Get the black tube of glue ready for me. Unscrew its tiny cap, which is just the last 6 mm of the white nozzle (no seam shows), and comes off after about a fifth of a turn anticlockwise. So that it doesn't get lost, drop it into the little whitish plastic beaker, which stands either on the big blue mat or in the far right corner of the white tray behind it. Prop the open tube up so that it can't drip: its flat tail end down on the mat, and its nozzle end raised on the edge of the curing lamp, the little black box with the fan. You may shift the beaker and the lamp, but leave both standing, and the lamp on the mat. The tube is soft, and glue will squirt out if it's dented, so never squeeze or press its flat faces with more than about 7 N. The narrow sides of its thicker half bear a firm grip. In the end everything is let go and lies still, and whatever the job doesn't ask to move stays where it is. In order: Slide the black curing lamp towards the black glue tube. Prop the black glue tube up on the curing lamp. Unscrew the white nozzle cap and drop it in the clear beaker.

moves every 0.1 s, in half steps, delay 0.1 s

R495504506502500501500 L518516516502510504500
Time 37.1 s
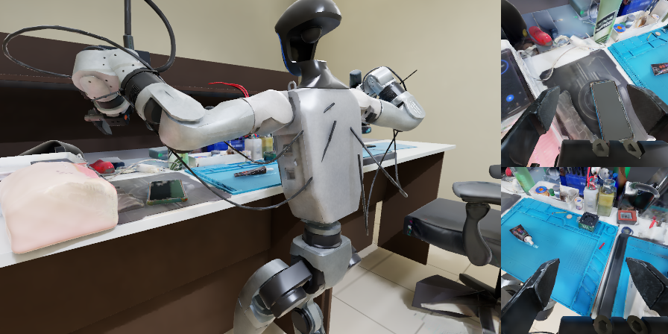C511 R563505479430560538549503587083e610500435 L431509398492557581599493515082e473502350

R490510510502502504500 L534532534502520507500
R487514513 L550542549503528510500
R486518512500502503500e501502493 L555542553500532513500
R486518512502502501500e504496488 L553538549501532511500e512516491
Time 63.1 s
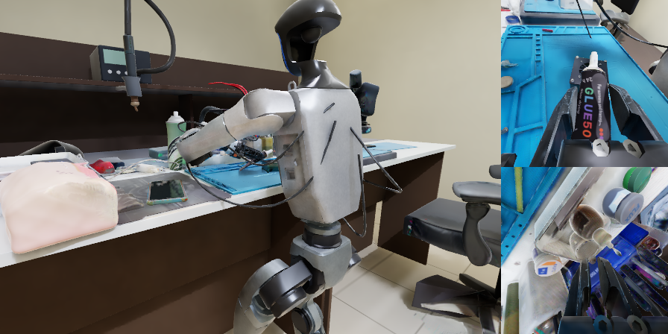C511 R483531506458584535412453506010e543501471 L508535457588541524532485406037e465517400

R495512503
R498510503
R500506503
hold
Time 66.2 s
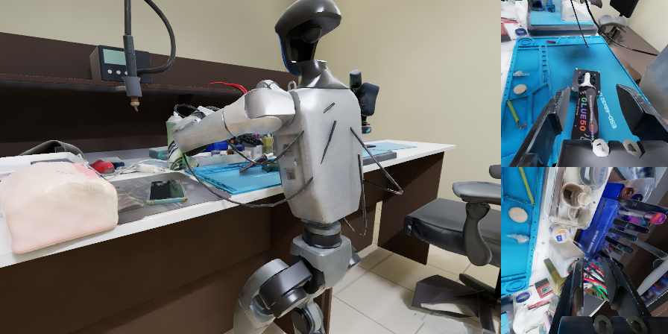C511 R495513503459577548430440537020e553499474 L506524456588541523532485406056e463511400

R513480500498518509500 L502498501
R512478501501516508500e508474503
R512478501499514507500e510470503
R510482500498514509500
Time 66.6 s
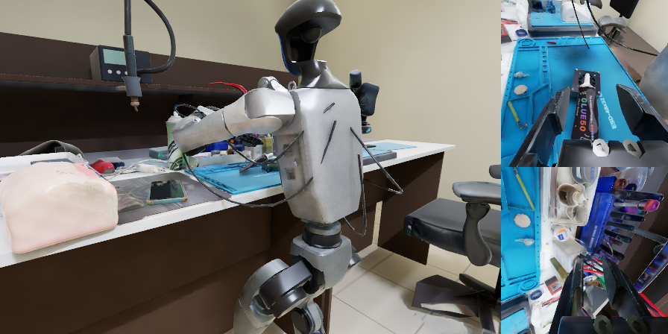C511 R497510503460576551438436546020e553497474 L506524456588541524532485406056e463511400

R507490498497512508500
R507484501499512507500
R510480503499512507500e507472501
R510482503499512507500e507468501 Le497490498
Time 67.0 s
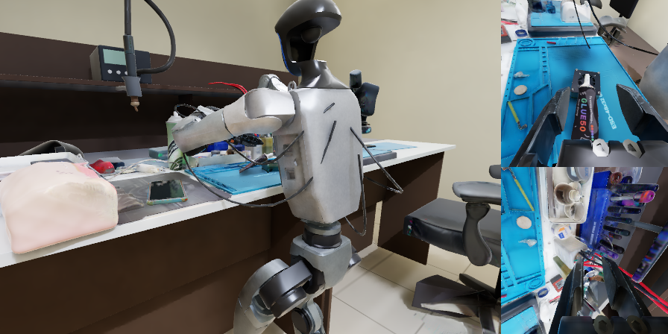C511 R498508502461576552442436550020e554494474 L506524456588541523532485406056e463511400

R507492501498508503500 Le497490498
hold
R500496503
R500494503
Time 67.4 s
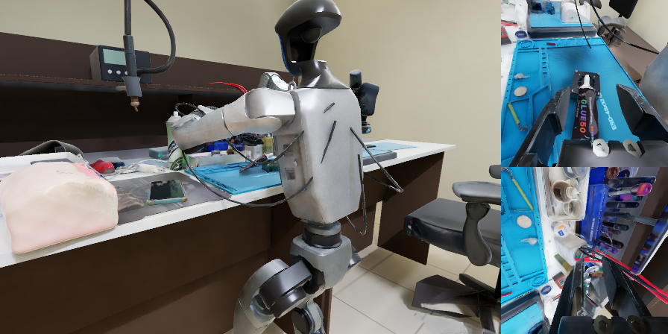C511 R499507502462575554446435553020e555490474 L507523456588541523531486406056e462509400

R500494503
R500494503
R499494502
R499494502
hold
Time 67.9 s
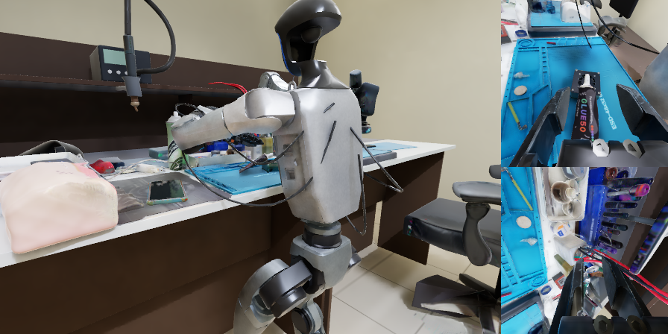C511 R499506502462575554446435553020e555490474 L506524456588541523532485406056e462509400

hold
hold
hold
hold
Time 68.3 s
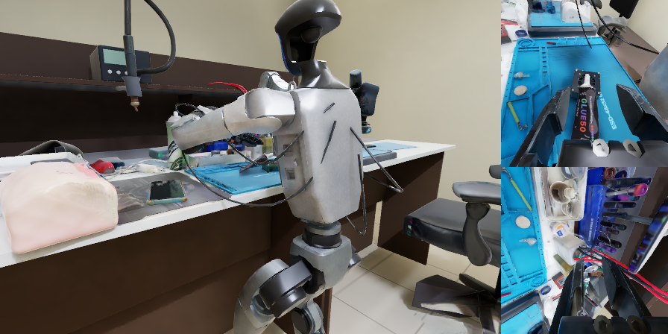C511 R499506502462575554447434553020e555490474 L506524456588541523532485406056e462509400

hold
hold
hold
hold
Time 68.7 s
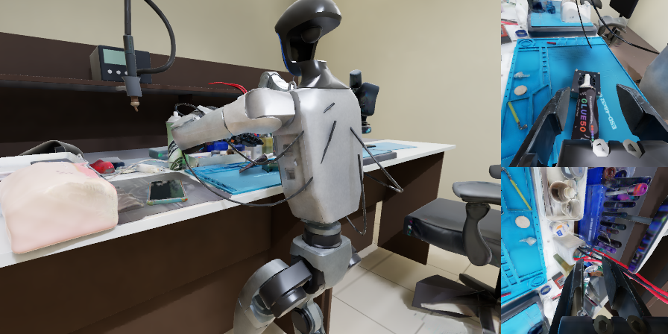C511 R499506502462575554447434553020e555490474 L506524456588541523532485406056e462509400

hold
hold
hold
hold
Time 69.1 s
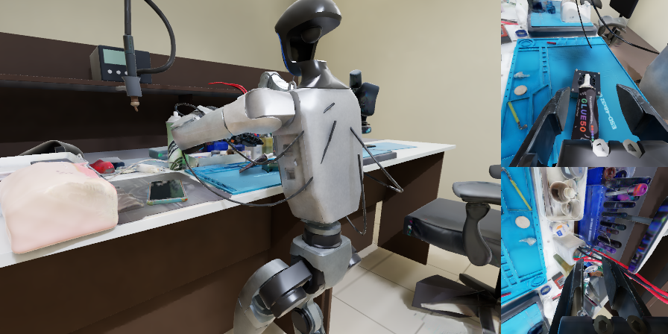C511 R499506502462575554447434553020e555490474 L506524456588541523532485406056e462509400

done
